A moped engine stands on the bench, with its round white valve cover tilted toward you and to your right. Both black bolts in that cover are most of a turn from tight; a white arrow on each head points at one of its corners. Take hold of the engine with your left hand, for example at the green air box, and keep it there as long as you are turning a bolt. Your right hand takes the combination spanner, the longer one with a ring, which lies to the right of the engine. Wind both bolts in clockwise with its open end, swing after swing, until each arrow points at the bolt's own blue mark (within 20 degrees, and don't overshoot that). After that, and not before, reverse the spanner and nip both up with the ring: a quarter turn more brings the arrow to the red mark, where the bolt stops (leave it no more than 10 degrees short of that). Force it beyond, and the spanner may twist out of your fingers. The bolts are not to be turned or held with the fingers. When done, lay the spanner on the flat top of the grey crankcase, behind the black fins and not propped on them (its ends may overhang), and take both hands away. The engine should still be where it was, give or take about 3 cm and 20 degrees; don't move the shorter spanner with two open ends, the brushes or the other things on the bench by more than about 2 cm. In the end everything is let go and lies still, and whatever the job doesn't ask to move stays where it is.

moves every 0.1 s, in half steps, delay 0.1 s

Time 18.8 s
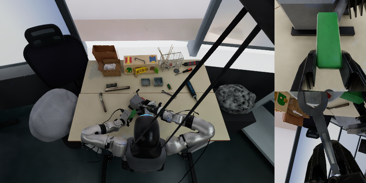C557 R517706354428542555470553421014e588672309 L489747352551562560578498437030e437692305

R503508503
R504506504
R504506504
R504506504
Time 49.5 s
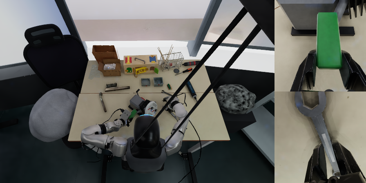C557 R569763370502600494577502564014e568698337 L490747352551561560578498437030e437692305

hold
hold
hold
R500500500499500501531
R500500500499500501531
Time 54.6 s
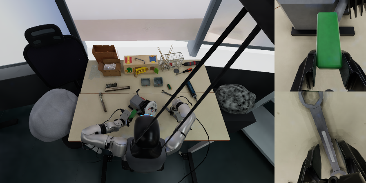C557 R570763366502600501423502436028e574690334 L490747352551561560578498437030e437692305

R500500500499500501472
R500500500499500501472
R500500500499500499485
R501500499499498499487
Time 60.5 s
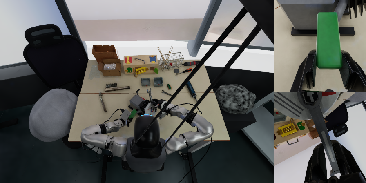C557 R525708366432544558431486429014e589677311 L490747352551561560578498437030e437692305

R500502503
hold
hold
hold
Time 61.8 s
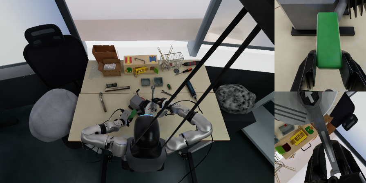C557 R528711371432544558427456448014e589678313 L490747352551561560578498437030e437692305

R520516513466520528490
R520518510466520528490
R520518510466520528490
R520520508467520527490
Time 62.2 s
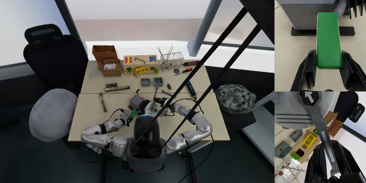C557 R531713373432545558430436467014e589679313 L490747352551561560578498437030e437692305

R519520506467520527490
R519522503466520528490
R519522503466522528490
R517524502466520528490
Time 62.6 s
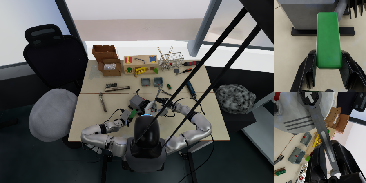C557 R535717375432545557439422488014e589680313 L490747352551561560578498437030e437692305

R516524501466520528490
R514524497466520528490
R514524497466520528490
R511524494466520528490
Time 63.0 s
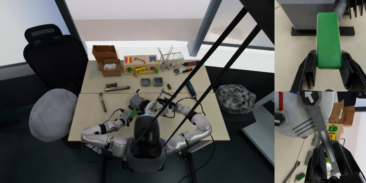C557 R537721375432546557452413511014e590682314 L490747352551561560578498437030e437692305

R511524494466520528490
R508524491466522528490
R508524491466520528490
R505524488466520528490
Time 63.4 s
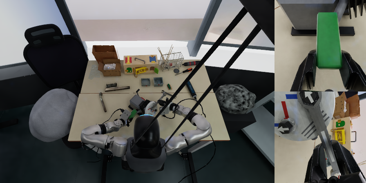C557 R539725374431546556468411533014e590683314 L490747352551561560578498437030e437692305

R504524487467520530490e505516494
R504524484467520530490e507516493
R501520484467520527490
R501516487474516519490
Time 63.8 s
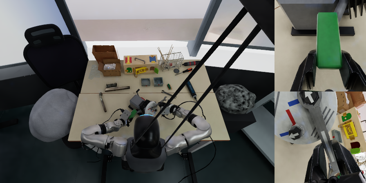C557 R541729372431545556488416553014e591685313 L490747352551561560578498437030e437692305

R500512489479512516490
R500498497499500504490
R499488504514492491490
R502484504518490487490
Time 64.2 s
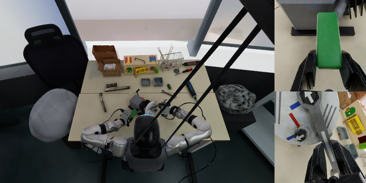C557 R541731371431546556495420560014e591686313 L490747352551561560578498437030e437692305

R504484501515492489490
R511486494507496495490
R512486490
R512480492512492490490
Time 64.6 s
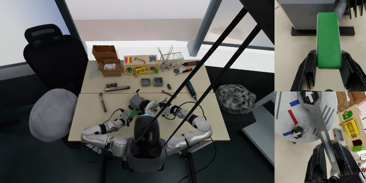C557 R542729371432546556488417554014e591685312 L490747352551561560578498437030e437692305

R510472495523484483490
R499468499530476479490
R494472503533474479490
R493476507534476477490
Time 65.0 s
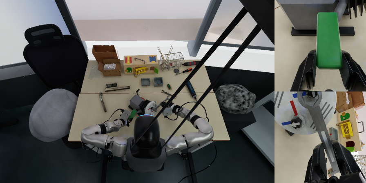C557 R545726371433547557475413543014e592684309 L490747352551561560578498437030e437692305

R492478506534476477490
R487476505533476476490
R487478505533476476490
R489478503533476476490
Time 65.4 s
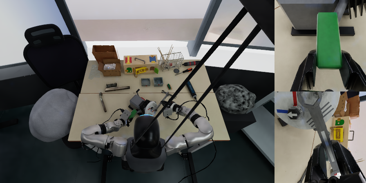C557 R544723372433547557457412522014e591683309 L490747352551561560578498437030e437692305

R487480502534476477490
R487480499534476477490
R486480498533478476490
R484480496533476476490
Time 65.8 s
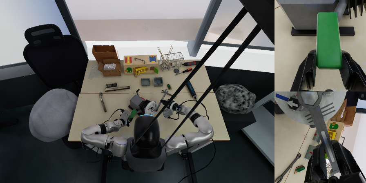C557 R543721373433547558442418500014e591682310 L490747352551561560578498437030e437692305

R483482495533476476490
R484484494534476475490
R484484491534476475490
R483484489534476475490
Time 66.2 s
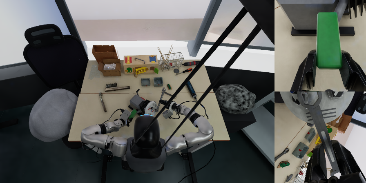C557 R542720372433547558432430478014e591682309 L490747352551561560578498437030e437692305

R483486489533478476490
R481488488533478476490
R482490487534476477490
R484490485533476476490
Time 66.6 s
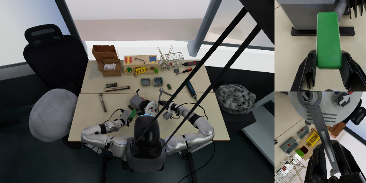C557 R539719371433546558427447458014e592681308 L490747352551561560578498437030e437692305

R484492485532478477490
R487496488522484482490
R485498489522486485490
R487502491521486484490
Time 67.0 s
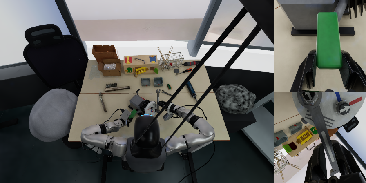C557 R537718369432545558427464442014e592681307 L490747352551561560578498437030e437692305

R487502491522486482490
R491502492514490488490
R494502495505494494490
R496502496
